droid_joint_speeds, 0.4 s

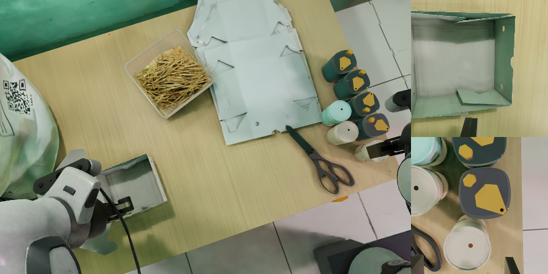R joints -22 -26 8 -172 5 145 -17, 288 -385 125, -2 -1 -100, -4 -100 1, 71. L joints -23 -23 17 -167 -20 144 3, 322 208 141, -3 -31 -95, 9 -95 30, 1. Camera 316 32 869, 15 -4 -99, -28 -96 0

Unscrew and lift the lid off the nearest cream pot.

[-0.03, 0.28, 0.02, -0.02, -0.02, 0.30, 0.03, 0.18, -0.30, 0.42, -0.17, 0.53, -0.23, -0.44, -0.50, 0.53]
